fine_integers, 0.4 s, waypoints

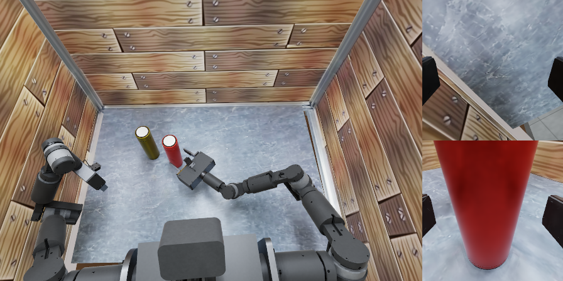R 494 91 95, 68 69 -26, 71 -70 1, 86. L 371 419 182, -2 -1 -100, -64 -77 2, 86. Camera 7 -35 1117, 49 -3 -87, -7 -100 -1
49365,9079,9495,-20107,-8550,-15491,8600,37144,41873,18162,29382,-10662,-195,8600

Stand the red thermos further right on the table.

51714,11341,8706,-20113,-8576,-15418,8600,37130,41868,18144,29384,-10679,-211,8600
